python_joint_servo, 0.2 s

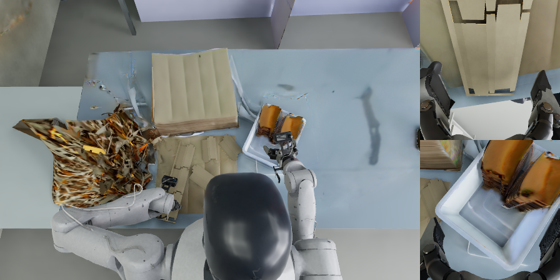R joints -88 -78 92 -126 -76 -4 64, 457 -237 212, 80 15 -59, 19 -98 1, 121. L joints 34 -22 9 -124 10 45 -42, 211 256 38, 7 -2 -100, -23 -97 0, 99. Camera 72 52 1338, 34 1 -94, 0 -100 -1
right.servo_j([-1.544, -1.365, 1.608, -2.196, -1.319, -0.073, 1.113])
right.gripper.move(0.121)
left.servo_j([0.590, -0.381, 0.152, -2.168, 0.167, 0.784, -0.732])
left.gripper.move(0.099)

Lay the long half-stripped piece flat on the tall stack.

left.servo_j([0.599, -0.390, 0.153, -2.149, 0.168, 0.777, -0.718])
left.gripper.move(0.098)
